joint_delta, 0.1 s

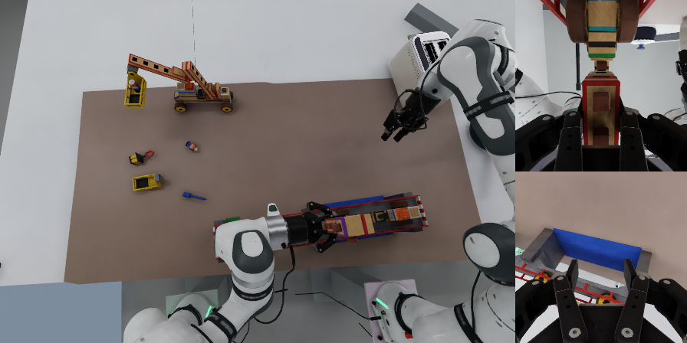R joints -8 38 10 -59 14 66 -1, 589 -322 199, -50 30 -81, 2 -93 -36, 56. L joints -64 -15 12 -142 -120 138 -43, 324 -100 264, 8 -99 -15, 100 8 -1, 32. Camera 324 140 934, 23 -2 -97, -5 -100 1

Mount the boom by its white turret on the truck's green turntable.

R500500500500500500500501 L500503501501500499500468
